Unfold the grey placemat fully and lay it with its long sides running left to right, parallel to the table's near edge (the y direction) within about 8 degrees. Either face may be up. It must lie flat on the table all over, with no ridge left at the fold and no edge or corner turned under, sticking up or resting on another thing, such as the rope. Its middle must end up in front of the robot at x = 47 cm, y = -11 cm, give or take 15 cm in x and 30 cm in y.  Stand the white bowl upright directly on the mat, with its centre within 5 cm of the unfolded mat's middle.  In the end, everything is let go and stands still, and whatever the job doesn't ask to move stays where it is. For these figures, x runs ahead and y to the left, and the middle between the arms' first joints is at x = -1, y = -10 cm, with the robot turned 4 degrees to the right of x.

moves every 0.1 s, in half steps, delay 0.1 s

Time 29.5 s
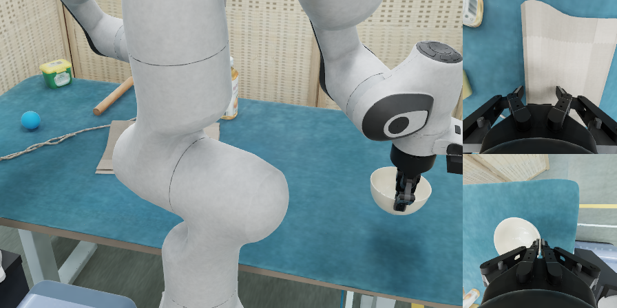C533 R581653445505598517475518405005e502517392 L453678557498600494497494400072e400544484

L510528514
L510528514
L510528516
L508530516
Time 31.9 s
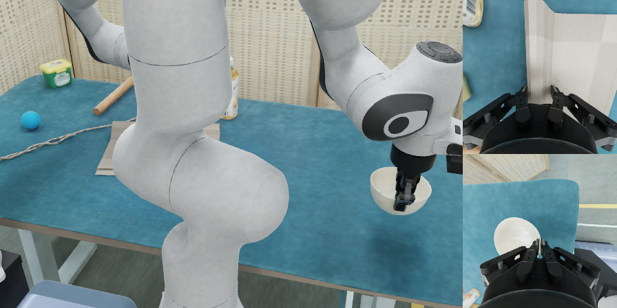C533 R581653445505598517475518405005e502517392 L454681558500600498496498400044e401545485

L496496493502498500461
L497500495502498500470
L497502495502498500481
L497504495502498500490
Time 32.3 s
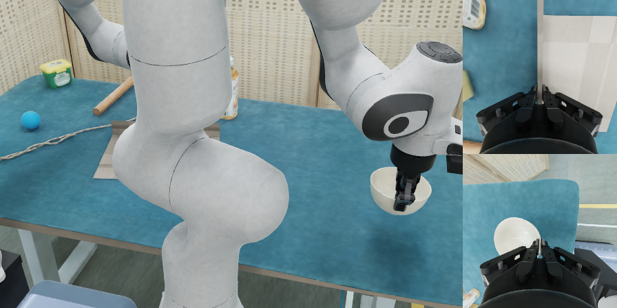C533 R581653445505598517475518405005e502517392 L454680558500600499496499400009e401544484

L497508497502498500492
L496510499500500500494
L496510499500500500494
L496510499500500502494
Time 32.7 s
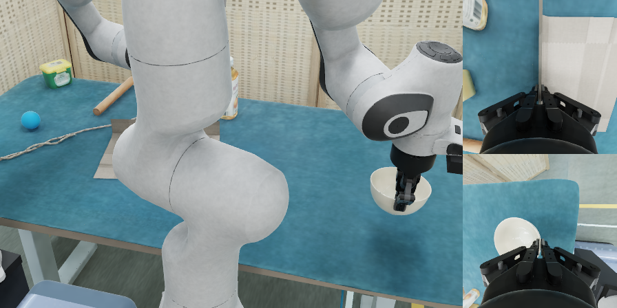C533 R581653445505598517475518405005e502517392 L454679558500600500497500400006e401543483

L496510499
L496510499
L496510499
L496510499
L499504494498494500494
L501498489498490500494
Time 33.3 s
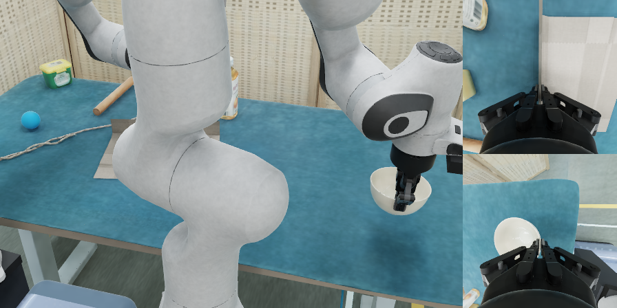C533 R581653445505598517475518405005e502517392 L454679557500600500497500400006e401543483

L511498477498478500494
L518498465498468500494
L527498452498460500494
L533498442498454500494
